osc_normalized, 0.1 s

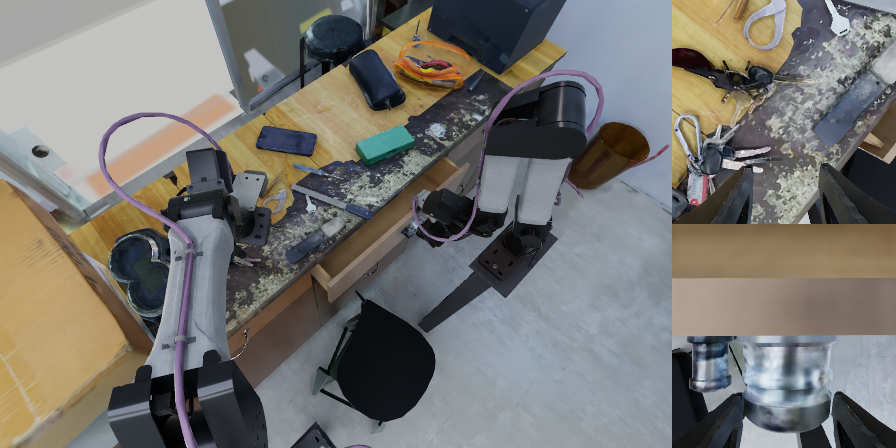R 184 -279 -72, 44 -2 -90, 0 -100 2, 46. L 377 96 161, 25 -33 -91, -78 -63 2, 33. Camera 44 180 764, 34 -30 -89, -67 -74 0

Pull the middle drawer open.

[-0.014, -0.008, 0.015, -0.007, 0.003, -0.003, -0.53, 0.077, -0.092, -0.115, 0.016, 0.020, -0.021, 0.28]
